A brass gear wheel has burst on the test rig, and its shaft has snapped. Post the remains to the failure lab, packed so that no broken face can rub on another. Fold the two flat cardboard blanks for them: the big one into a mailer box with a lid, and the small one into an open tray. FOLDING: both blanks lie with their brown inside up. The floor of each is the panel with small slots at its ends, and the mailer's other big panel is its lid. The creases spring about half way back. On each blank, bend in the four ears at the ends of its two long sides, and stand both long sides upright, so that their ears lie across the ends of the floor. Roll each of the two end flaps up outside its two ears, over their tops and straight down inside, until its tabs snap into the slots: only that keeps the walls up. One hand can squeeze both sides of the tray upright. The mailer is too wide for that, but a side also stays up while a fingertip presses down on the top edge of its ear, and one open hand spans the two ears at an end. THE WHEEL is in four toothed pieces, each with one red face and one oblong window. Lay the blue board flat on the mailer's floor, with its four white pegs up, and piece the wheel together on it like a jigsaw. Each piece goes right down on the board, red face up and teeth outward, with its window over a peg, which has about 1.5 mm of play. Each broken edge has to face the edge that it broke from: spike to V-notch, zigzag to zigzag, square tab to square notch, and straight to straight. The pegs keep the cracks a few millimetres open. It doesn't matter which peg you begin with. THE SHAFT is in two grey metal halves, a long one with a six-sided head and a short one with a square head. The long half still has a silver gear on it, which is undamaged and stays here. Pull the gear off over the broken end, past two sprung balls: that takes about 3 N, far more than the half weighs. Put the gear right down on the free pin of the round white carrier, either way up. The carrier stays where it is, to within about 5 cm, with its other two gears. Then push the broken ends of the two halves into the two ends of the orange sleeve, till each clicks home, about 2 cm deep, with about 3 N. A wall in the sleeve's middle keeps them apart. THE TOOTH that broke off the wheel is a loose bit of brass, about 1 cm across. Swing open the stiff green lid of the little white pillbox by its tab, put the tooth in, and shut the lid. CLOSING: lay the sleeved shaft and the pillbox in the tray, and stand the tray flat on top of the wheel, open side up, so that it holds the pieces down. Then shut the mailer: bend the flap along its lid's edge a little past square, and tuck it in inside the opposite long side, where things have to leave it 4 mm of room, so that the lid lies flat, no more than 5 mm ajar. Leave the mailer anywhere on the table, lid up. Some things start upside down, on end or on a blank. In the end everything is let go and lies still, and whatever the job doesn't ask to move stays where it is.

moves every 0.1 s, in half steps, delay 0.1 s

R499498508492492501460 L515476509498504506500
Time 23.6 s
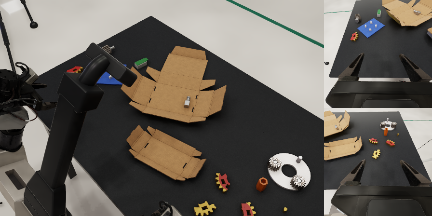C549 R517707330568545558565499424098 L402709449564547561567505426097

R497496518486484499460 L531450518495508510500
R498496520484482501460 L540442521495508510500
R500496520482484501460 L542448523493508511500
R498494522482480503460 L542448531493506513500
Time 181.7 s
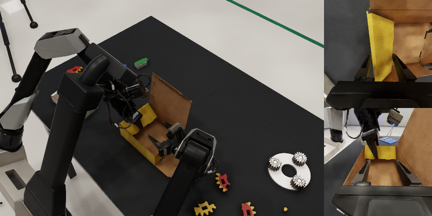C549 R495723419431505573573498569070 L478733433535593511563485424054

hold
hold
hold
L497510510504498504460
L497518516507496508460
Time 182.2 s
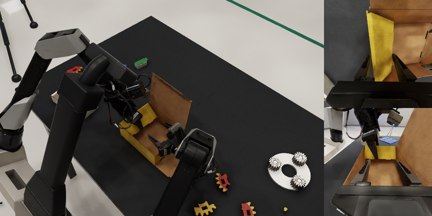C549 R495723419431505573573498569070 L478734433535593512564486424048

L501516508504498506460
L504514498502498504478
L505516492502498504490
L503518492502500504490
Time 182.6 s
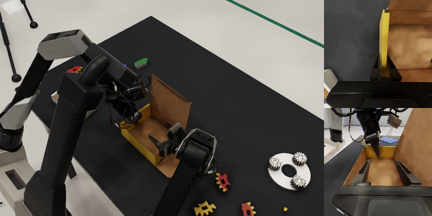C549 R496723419432505573573498569070 L476735437529594518567494426011

L502518496502500504491
L498518498504498506491
L494518502504498506491
L494516504502500506492
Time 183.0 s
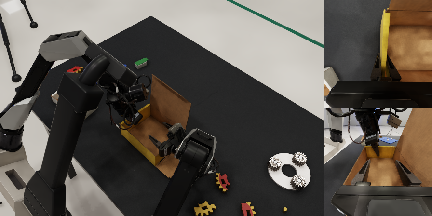C549 R496723419432505573573498569070 L476735437527594522568497427009

L494516504
L494516504
L494516504
L494516504
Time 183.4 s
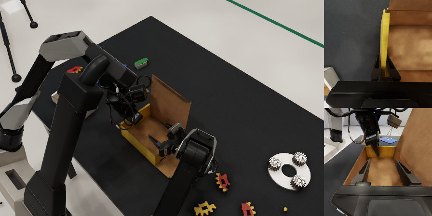C549 R496723419432505573573498569070 L476735437527594522568498427009

L494516504
L494516504
L494516504
L494516504
L494516504
L494516504
L494516504
L494516504
L494516504
L494516504
L494516504
R511476487498502498500 L494510502
R522450474494504498500 L494506502
R530434472494506496500 L496504502
R531436480489510493500 L496504502
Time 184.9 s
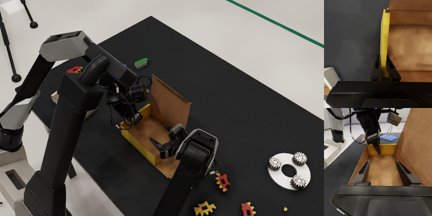C549 R498723415433510573574505567070 L476735437526594523568499426009

R527440484483514491500 L496504500
R525446486479516492500 L496504502
R525448488481516491500 L496504500
R523448490481514491500 L494504500
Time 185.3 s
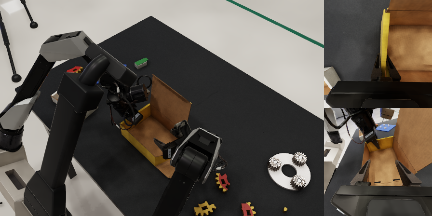C549 R501720410439526575579517558070 L476735437526594523568499427009

R523452490479514492500 L494504502
R523452492481514491500 L496504502
R523452492481516491500 L496504502
R523454492479516494500 L496504500
